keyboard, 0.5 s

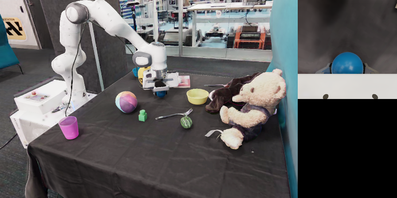R 30 537 1067, 0 100 0, 100 0 7, 51. Camera 571, -4 47 88, 100 7 0

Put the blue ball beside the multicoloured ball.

> a5 r34 s5 x4
